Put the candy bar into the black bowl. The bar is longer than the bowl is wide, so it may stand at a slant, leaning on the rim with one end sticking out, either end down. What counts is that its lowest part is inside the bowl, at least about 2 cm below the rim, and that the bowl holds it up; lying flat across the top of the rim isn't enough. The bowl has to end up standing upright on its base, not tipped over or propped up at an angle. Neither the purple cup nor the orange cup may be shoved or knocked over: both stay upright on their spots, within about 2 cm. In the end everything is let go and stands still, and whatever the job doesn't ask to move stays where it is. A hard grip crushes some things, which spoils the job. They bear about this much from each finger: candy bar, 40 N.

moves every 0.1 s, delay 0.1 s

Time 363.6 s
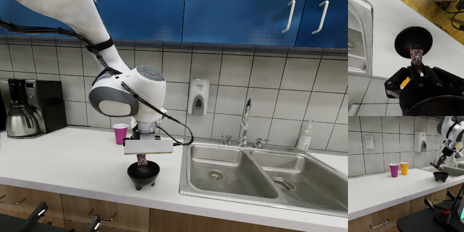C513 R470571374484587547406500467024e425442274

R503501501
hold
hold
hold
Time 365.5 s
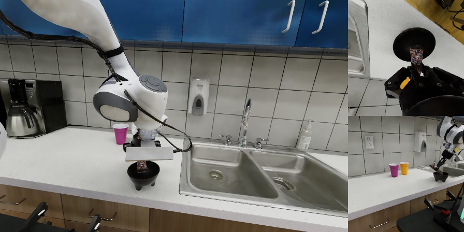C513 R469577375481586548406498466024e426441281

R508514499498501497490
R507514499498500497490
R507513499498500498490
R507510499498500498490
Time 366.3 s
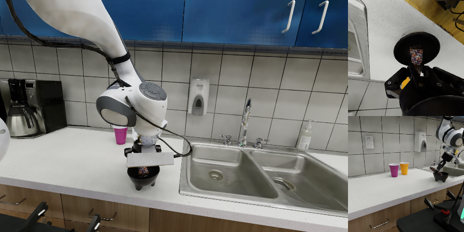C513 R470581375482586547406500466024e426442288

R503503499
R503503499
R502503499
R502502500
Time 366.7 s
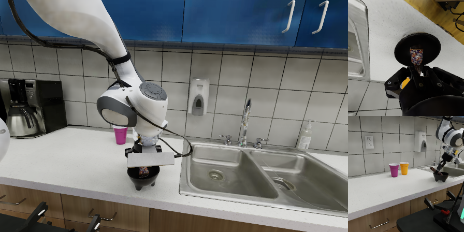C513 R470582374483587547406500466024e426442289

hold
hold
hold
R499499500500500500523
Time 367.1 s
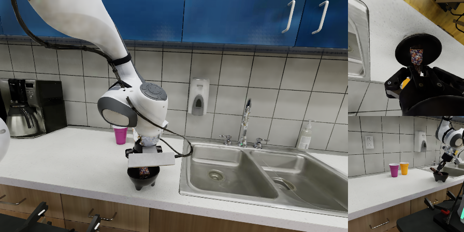C513 R471582375483587546406500466024e426442290

R499499500500500500523
R499499500500500500523
R499499500500500500516
R499500499500500500507
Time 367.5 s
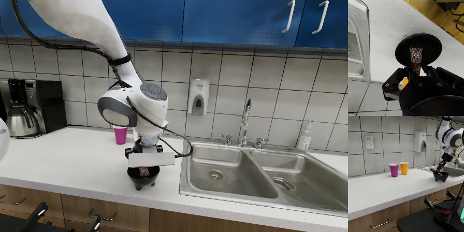C513 R471582375483587546406500466043e426442290

hold
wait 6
R500494498
R500488497
R502471492
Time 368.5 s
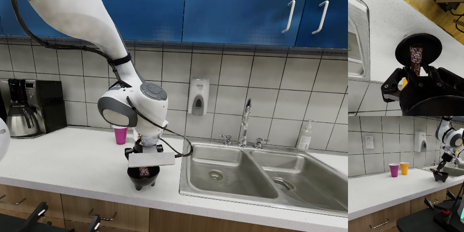C513 R471582375483587546406500465047e426442289

R503456488
R502446486502502501540
R499441485503503502540
R495456487503502502539
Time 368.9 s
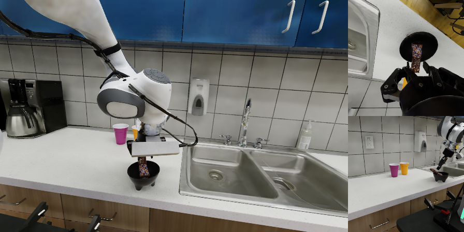C513 R474572373484588544406501465053e425442278

R494473490502502502530
R492490492500501502521
R492500493498501502513
R493503494497501502500
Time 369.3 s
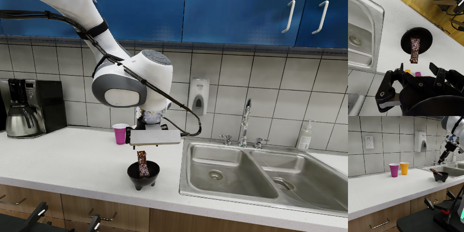C513 R474563371485586548406502466085e422442265

R495503494497501502500
R497501495
R499500497
hold
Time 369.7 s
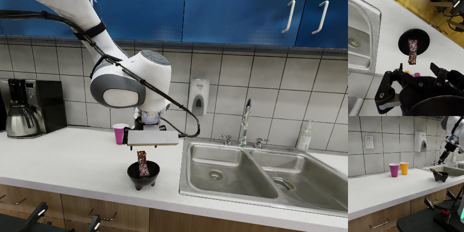C513 R472564370484587546406500466088e421442265

hold
hold
hold
hold
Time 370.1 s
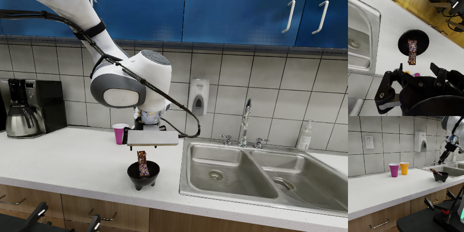C513 R472564370483587546406500467088e421442265

hold
hold
hold
hold
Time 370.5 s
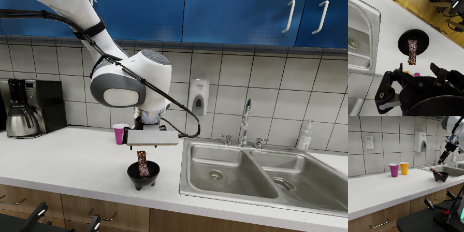C513 R472563370483587546406500467088e421442265

hold
hold
hold
hold
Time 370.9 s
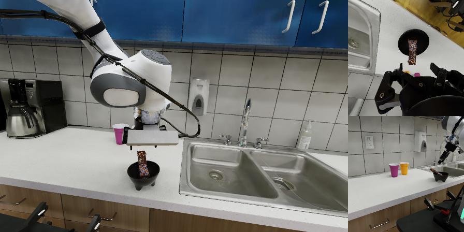C513 R472563370483587546406500467088e421442265

hold
hold
hold
hold
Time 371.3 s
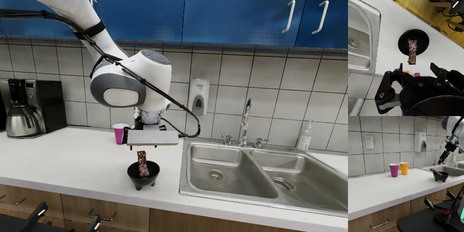C513 R472563370483587546406500467088e421442265

done
